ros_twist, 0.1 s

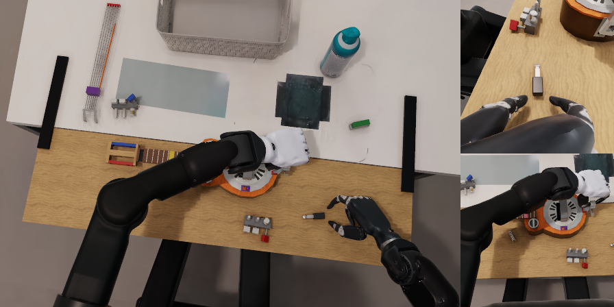R 384 -274 25, -13 70 -71, 98 18 -1, 29, tips -16 94 168, -16 146 178, -33 104 137, -39 104 115, -53 104 115. L 479 -144 106, -36 -4 -93, 27 -96 -6, 16, tips 42 111 146, 41 157 144, 50 116 106, 63 116 91, 86 113 82. Camera 297 -33 1038, 20 3 -98, 14 -99 0

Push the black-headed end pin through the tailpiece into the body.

right_twist: {linear: {x: 0.009, y: -0.001, z: 0.006}, angular: {x: 0.02, y: -0.02, z: 0.00}}
right_gripper: {position: 0.027}
right_thumb: {thumb_x: 0.000, thumb_y: 0.000, thumb_z: 0.000}
right_index: {index_x: 0.000, index_y: 0.000, index_z: 0.000}
right_middle: {middle_x: 0.000, middle_y: 0.000, middle_z: 0.000}
right_ring: {ring_x: 0.000, ring_y: 0.000, ring_z: 0.000}
right_little: {little_x: 0.000, little_y: 0.000, little_z: 0.000}
left_twist: {linear: {x: -0.003, y: 0.002, z: -0.021}, angular: {x: 0.04, y: -0.05, z: -0.03}}
left_gripper: {position: 0.000}
left_thumb: {thumb_x: 0.000, thumb_y: 0.000, thumb_z: 0.000}
left_index: {index_x: 0.000, index_y: 0.000, index_z: 0.000}
left_middle: {middle_x: 0.000, middle_y: 0.000, middle_z: 0.000}
left_ring: {ring_x: 0.000, ring_y: 0.000, ring_z: 0.000}
left_little: {little_x: 0.000, little_y: 0.000, little_z: 0.000}
